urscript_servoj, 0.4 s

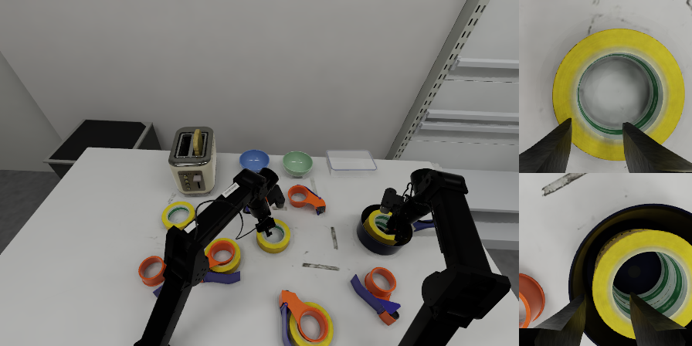R joints -12 114 115 -87 -10 -72, 378 -366 122, 13 16 -98, 87 -49 4, 34. L joints -33 130 129 -75 9 41, 403 23 71, 7 -27 -96, -95 -31 2, 39. Camera -65 38 802, 70 2 -72, 4 -100 2
servoj([-0.2018, 1.9828, 2.0052, -1.5236, -0.1720, -1.2591]) # right
rq_move(155) # right
servoj([-0.5675, 2.2696, 2.2535, -1.3065, 0.1599, 0.7120]) # left
rq_move(143) # left

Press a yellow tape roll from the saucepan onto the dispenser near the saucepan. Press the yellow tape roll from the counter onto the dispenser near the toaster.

servoj([-0.2843, 2.1077, 2.1717, -1.5287, -0.2167, -1.0847]) # right
rq_move(151) # right
servoj([-0.5660, 2.2739, 2.2534, -1.2996, 0.1567, 0.6979]) # left
rq_move(141) # left
